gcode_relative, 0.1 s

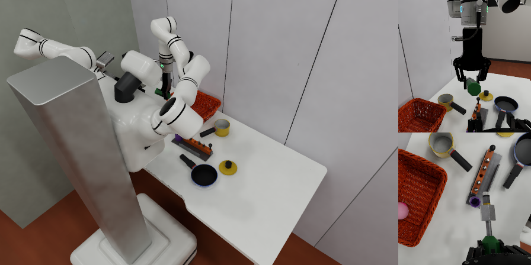R 271 95 288, -3 7 -100, -91 -42 -1, 28. L 199 198 292, 34 -88 -34, -93 -36 0, 45. Camera -392 -618 1027, 55 43 -72, 62 -79 0

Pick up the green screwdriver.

T1 G91 G1 X-4.7 Y2.0 Z-3.5 A0.0 B0.2 C-1.0 S0.0
T2 G91 G1 X0.0 Y0.0 Z0.0 A0.0 B0.0 C0.0 S46.5
